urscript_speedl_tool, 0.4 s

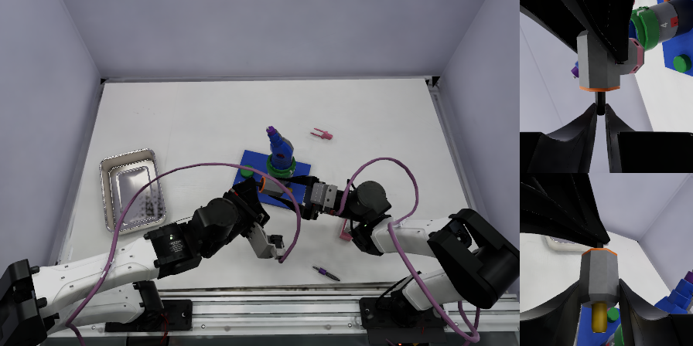R 43 754 391, -97 -17 17, 23 -49 84, 38. L -14 737 388, 61 35 71, -33 93 -18, 10. Camera 969, 0 87 50, 100 -1 0

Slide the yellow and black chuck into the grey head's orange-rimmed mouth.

speedl(in_tool([-0.001, 0.003, -0.001, 0.00, 0.00, 0.00]), a=5) # right
rq_move(255) # right
speedl(in_tool([-0.006, 0.003, 0.001, -0.02, -0.06, 0.01]), a=5) # left
rq_move(184) # left
